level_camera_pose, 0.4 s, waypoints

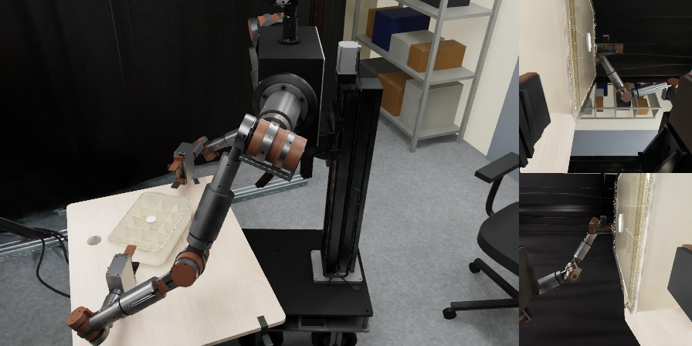R -327 1038 1486, -27 0 -96, -1 100 0, 72. L -390 1036 1055, 9 -1 100, 1 -100 -1, 61. Base. Camera 1153, 0 56 83, 100 0 0
R418760622473500404499600500072 L402759514509499600501400499061 B500500500

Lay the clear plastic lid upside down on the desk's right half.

R419761621474500403500600500072 L403762517509499600501400499051
